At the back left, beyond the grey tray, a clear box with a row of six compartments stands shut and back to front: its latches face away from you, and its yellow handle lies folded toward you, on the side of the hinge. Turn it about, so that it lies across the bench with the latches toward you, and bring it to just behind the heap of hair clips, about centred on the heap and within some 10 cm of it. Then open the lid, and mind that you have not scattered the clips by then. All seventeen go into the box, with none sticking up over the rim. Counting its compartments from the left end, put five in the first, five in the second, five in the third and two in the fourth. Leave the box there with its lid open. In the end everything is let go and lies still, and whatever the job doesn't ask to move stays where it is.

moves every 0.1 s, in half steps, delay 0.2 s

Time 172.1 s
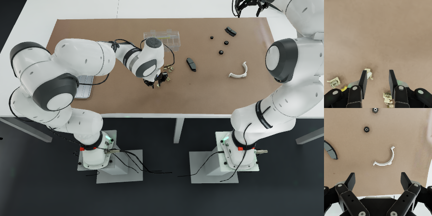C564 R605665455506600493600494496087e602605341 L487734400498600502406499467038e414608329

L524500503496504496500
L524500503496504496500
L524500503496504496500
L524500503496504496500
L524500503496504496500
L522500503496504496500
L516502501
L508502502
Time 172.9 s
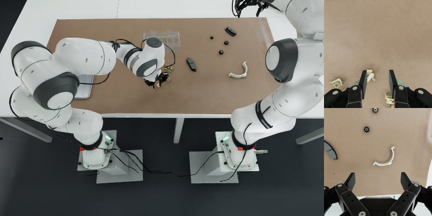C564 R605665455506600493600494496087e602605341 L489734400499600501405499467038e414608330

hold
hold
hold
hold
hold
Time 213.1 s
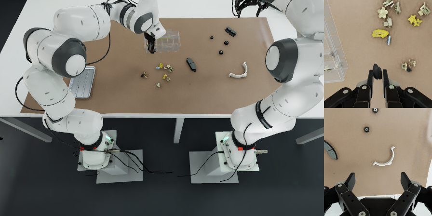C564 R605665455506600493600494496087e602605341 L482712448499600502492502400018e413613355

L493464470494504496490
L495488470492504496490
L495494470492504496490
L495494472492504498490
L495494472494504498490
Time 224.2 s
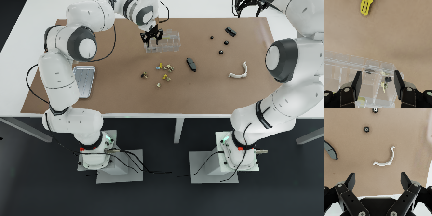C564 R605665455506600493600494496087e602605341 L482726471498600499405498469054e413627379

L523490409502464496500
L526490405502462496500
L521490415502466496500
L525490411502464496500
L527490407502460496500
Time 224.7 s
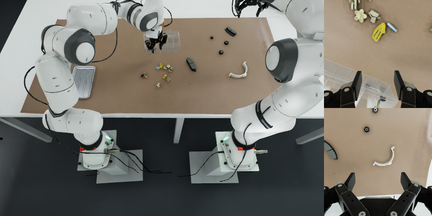C564 R605665455506600493600494496087e602605341 L489725458498600499414498449054e415622372

L521492417502466496500
L523492411504464496500
L525492407504460496500
L519492417504466496500
L521492413502464498500
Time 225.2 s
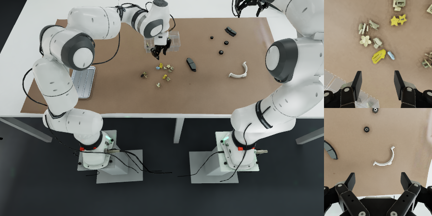C564 R605665455506600493600494496087e602605341 L496725446499600499427498431054e417619366

L523492409502460498500
L517492421502466496500
L521498415502462496500
L519500415504460496500
L511502428504466496500
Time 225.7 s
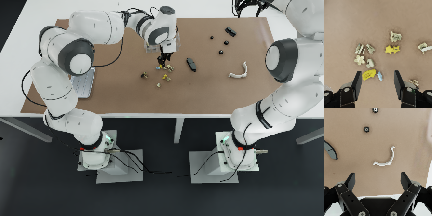C564 R605665455506600493600494496087e602605341 L503724433498600499444498417054e418616361

L508514438502474496500
L500524450502480496500
L496530458502484496500
L495524466502488496500
L493524474502492496500
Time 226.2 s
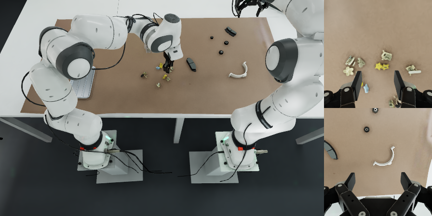C564 R605665455506600493600494496087e602605341 L507727423498600499459499409054e420615357

L493522480502494496500
L491522484
L491524486
L494526488
L494528490
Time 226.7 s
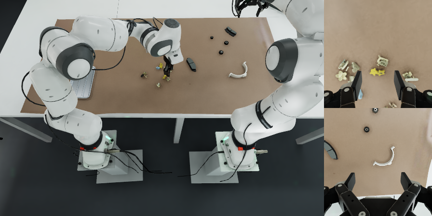C564 R605665455506600493600494496087e602605341 L508730421499600499462499407054e420615357

L496530492
L496526494
L496520496
L494516496
L494512496
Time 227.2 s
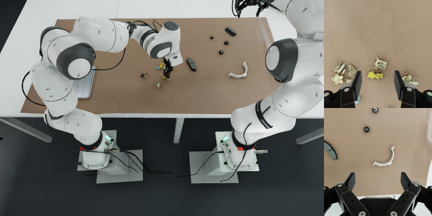C564 R605665455506600493600494496087e602605341 L508733420499600498463498407054e420615358

L494512498
L494512498
L494512498
L494512498
L494512498
L494510496
L494506496
L496500498
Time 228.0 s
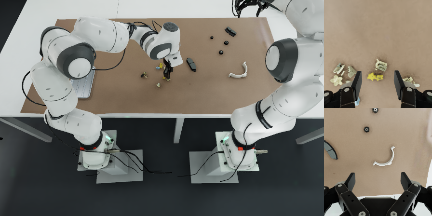C564 R605665455506600493600494496087e602605341 L508734420500600499463499407054e420615358

L496496500
L496494500
L496494500
L496494500
L496494500
L496494500
L496494500
L496494500
L496494500
L496512500
L496526500
L496536500
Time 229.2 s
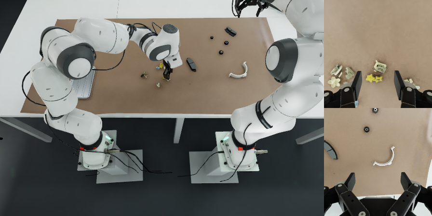C564 R605665455506600493600494496087e602605341 L507735419500600499463500407054e420615358

L500532498
L506534498
L510534500
L512536500
L514538499
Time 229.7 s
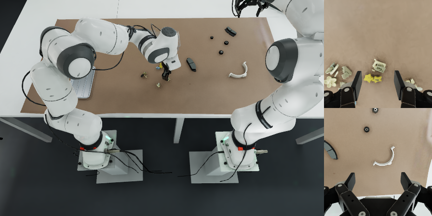C564 R605665455506600493600494496087e602605341 L505739419500600501464501407054e420615358

L514538499
L516538499
L516536499
L516530499
L514526499
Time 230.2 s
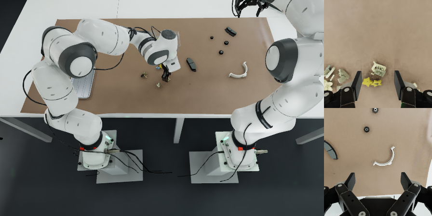C564 R605665455506600493600494496087e602605341 L505742419500600502464501407054e420616360

L514520501
L514518501
L514516501
L514516501
L514516501
L514516501
L514516501
L514516501
L514512501
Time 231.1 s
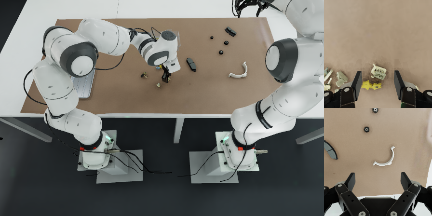C564 R605665455506600493600494496087e602605341 L505744419500600501464501407054e421617361

L512506504
L508502504
L504496504
L502494504
L500494502
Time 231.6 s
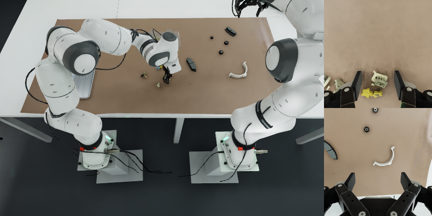C564 R605665455506600493600494496087e602605341 L507746419500600500463500407054e422618363

L500494502
L500494502
L500494502
L500494502
L500494502
L500494502
L498496500
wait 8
L498498498500500502460
L498498498500500502460
L498498498500500502460
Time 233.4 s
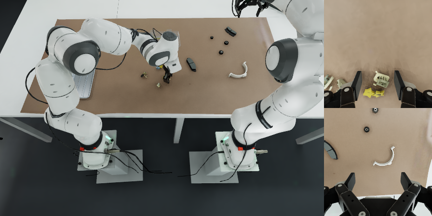C564 R605665455506600493600494496087e602605341 L507746419501600500464500407053e422618363

L498498500500500502464
L498498500500500502478
L498498500500500500478
L498498500500500500478
hold
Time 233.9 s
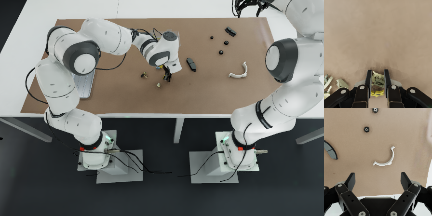C564 R605665455506600493600494496087e602605341 L507746419500600500463500407022e422618363

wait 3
L498462500
L498426500
L498406498500486500490
L498398494500470498490
L494404492500458498490
L492414490498452498490
L486404505496458498490
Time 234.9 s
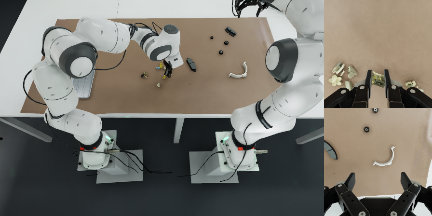C564 R605665455506600493600494496087e602605341 L507735421499600501471501404022e421616359

L481392521496464498490
L474376541496470496490
L468368555498472496490
L475404539496480496490
L487446517496488496490
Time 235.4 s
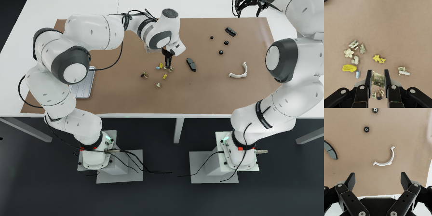C564 R605665455506600493600494496087e602605341 L505716425498600501495501400022e418612352

L498482496494494496490
L504502488494496496490
L504504488494498496490
L504504488494498496490
L504504488494498496490
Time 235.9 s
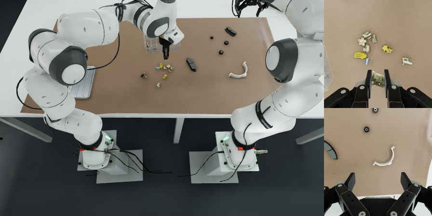C564 R605665455506600493600494496087e602605341 L502707430498600502501502400022e416612350

L504504488494498496490
L504504488494498496490
L504502488496498496490
L504502488496498496490
L504502490
L502502490
L502502492
L502502492
L502502492
L502502492
L502502492
L502502492
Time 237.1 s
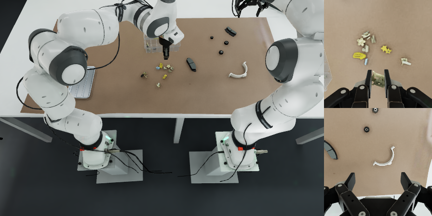C564 R605665455506600493600494496087e602605341 L502707430499600501502501400022e416612350

L500502494
L498502496
hold
hold
hold
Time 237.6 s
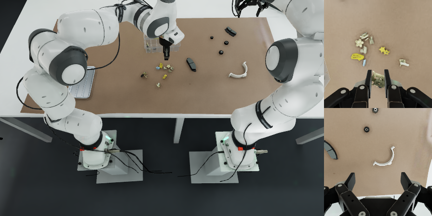C564 R605665455506600493600494496087e602605341 L503707429499600500502500400022e416612351

L493508528
L486514557
L485520581500500498490
L488528601
L494532614500502498490
L499536620
L501538622502502500490
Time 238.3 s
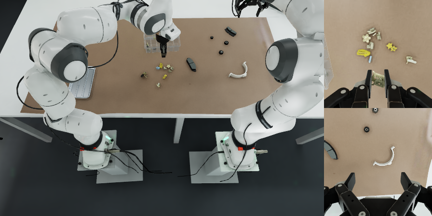C564 R605665455506600493600494496087e602605341 L498708437500600499505499400022e416613354

L499536622
L496534618
L494532618
L492532618502502504490
L490532616
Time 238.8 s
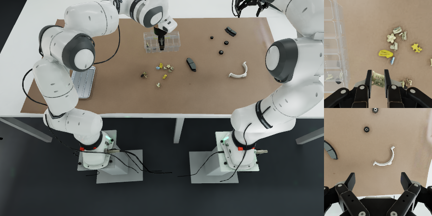C564 R605665455506600493600494496087e602605341 L496713454502600499507499400022e417619367

L488536617
L490538610
L492538602500504504490
L495534586
L497538570500504506490
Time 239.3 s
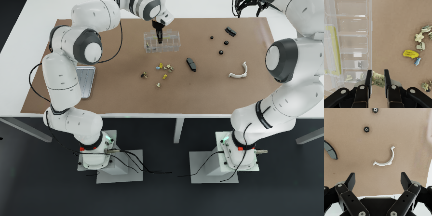C564 R605665455506600493600494496087e602605341 L493717472502600500509499400022e419627378

L498540554502504506490
L500540544502504508490
L499536534504504508490
L499532530504506508490
L499530526504506508490
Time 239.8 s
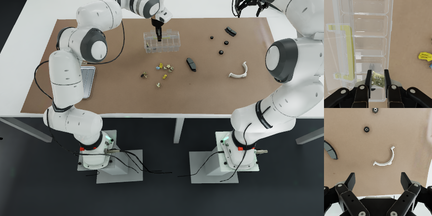C564 R605665455506600493600494496087e602605341 L492722480503600498510498400022e420634385

L499532524504506506490
L501534524504504506490
L501536526506504506490
L501532526506504506490
L503526526506506506490
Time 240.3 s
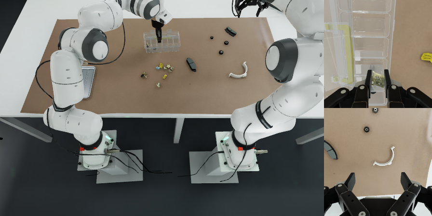C564 R605665455506600493600494496087e602605341 L492725480503600497510497401022e421636386

L501522524506506506490
L503518524508506506490
L501516526508506506490
L501516526508506506490
L501518524506504506490
L501518524506504506490
L501518524506504506490
L501518524506504506490
L501516524506504506490
L503516522506504504490
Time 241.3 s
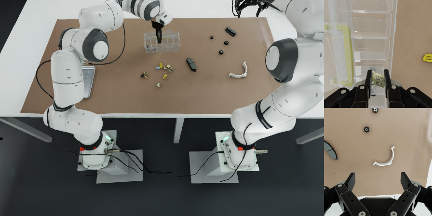C564 R605665455506600493600494496087e602605341 L492726480502600497509497400022e421637387

L505512516
L502506512
L500504510
L500502510
L500502510
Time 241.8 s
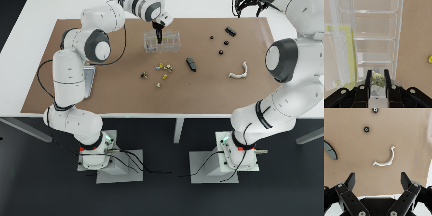C564 R605665455506600493600494496087e602605341 L492728482501600499508499400022e422638387

L500502510
L500502510
L500504508
L500504508
L500504508
L500504508
L500504508
L500504506
L500504506
L500502504
L500502504
L500500504
L500502504
L500502504
L500502504
L500502504
L500502504
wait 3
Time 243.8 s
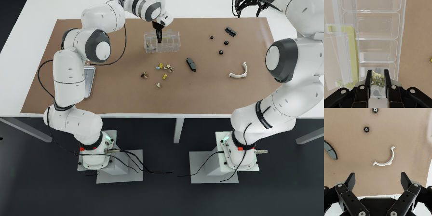C564 R605665455506600493600494496087e602605341 L492728483500600500508500400022e423638387

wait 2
L500510500
L500520498
L500528498
L498530496
L498528494
L496518494
L496516492
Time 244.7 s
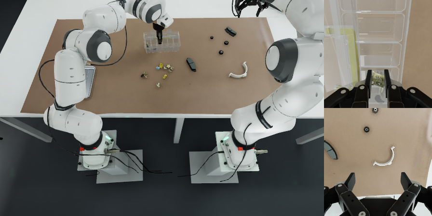C564 R605665455506600493600494496087e602605341 L492732484501600500507500400022e423640388

L496514492
L494518492
L494518492
L494514490
L494508490
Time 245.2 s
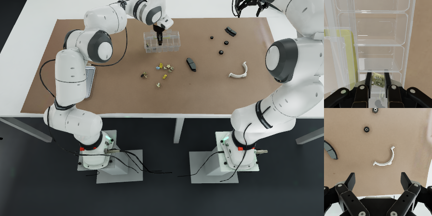C564 R605665455506600493600494496087e602605341 L493735484501600500507500400022e423641389

L496504490
L496502492
L494502492
L494502492
L494502492
L496500490
L496500490
L496500490
L496500492
L496500492
L494498492
L494498492
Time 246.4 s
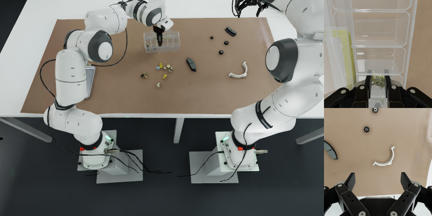C564 R605665455506600493600494496087e602605341 L493737484501600500507500400022e423641389

L494496494
L494496494500498502514
L494496494500498502505
L494496494500498502505
L496496494
L496496494
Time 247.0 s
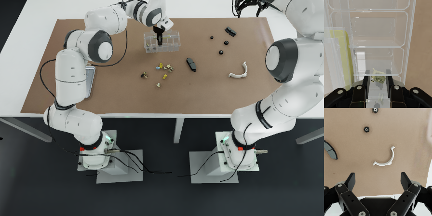C564 R605665455506600493600494496087e602605341 L493737484501600500507500400029e423641389

L496496492
L496496492
L496496492
L494496494
L494496494
L494496494
L496496494
L496476494
L496456494
L496436494
L496422492
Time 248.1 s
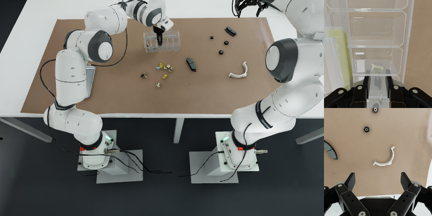C564 R605665455506600493600494496087e602605341 L493737484500600500507500400027e423641389

L496418490
L500418490
L506444458496488498527
L511466428494476496527
L514486399494468496525
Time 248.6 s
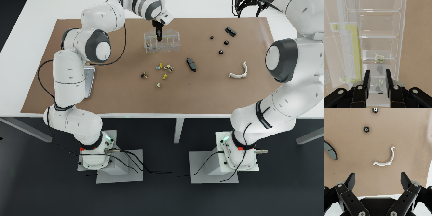C564 R605665455506600493600494496087e602605341 L491725484499600503508503400028e423637386

L514494383494464496512
L511496377496464496500
L507494376496462496500
L505494376496462496500
L505492378498462496500
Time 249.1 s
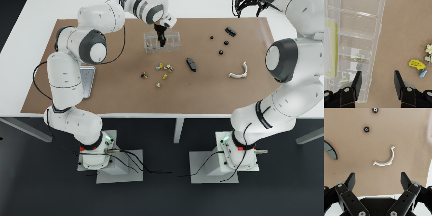C564 R605665455506600493600494496087e602605341 L495723471499600501526502403054e422629379

L505494380498462496500
L507494380498462496500
L507494380498460496500
L507492380498460496500
L508494382498460496500
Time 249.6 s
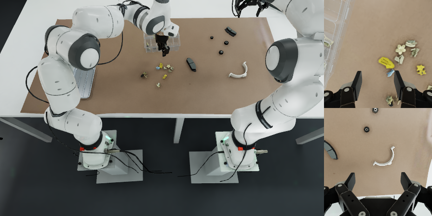C564 R605665455506600493600494496087e602605341 L497724452498600501548501412054e420620367

L508496382500460496500
L508496386500462496500
L505494416498474496500
L503506432498480496500
L504518446498482496500
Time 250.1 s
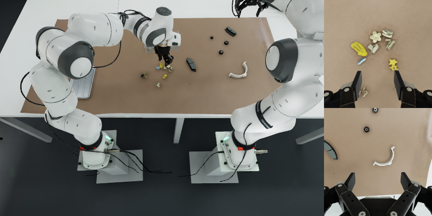C564 R605665455506600493600494496087e602605341 L499725433498600501567502426054e419614357

L506526450498484494500
L508522456498488494500
L509520464498492496500
L507514474498494496500
L507512480498496496500
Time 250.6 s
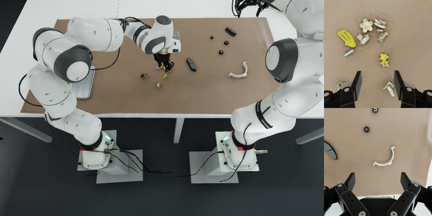C564 R605665455506600493600494496087e602605341 L498730426498600501573502432054e418613353

L509512482
L509514484
L509516486
L512518488
L512516490
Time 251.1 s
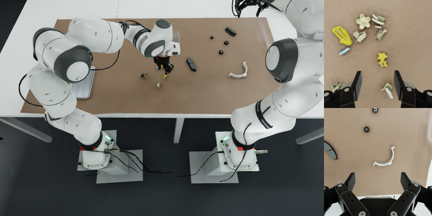C564 R605665455506600493600494496087e602605341 L498733424499600501574502433054e418613353

L514512491
L514508491
L514506493
L514506493
L514506493
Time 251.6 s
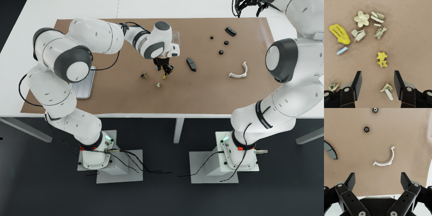C564 R605665455506600493600494496087e602605341 L498734424499600501574501433054e418613353

L514506493
L514506493
L512504494
L510502496
L506500498
L506498500
L504498500
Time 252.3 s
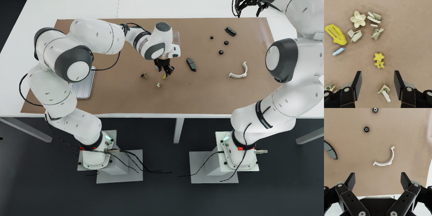C564 R605665455506600493600494496087e602605341 L499735423500600501574501433054e419613354

L504498500
L504498500
L504498500
L504498500
L504498500
L504498500
L504498502
L504498502
L502498502
hold
L502514502
L502528502
L502538502
L500542502
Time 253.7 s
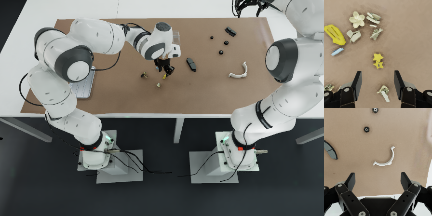C564 R605665455506600493600494496087e602605341 L499735423500600500575500434054e419614354

L496540502
L492528504
L490522506
L488518506504502504500
L486518509506502504500
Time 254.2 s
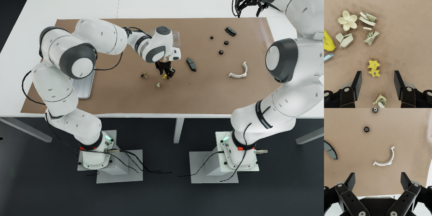C564 R605665455506600493600494496087e602605341 L501742422502600498575497434054e420616358

L486520509506502504500
L486522509506502504500
L486518509506502504500
L484512509504502504500
L484506509504502506500
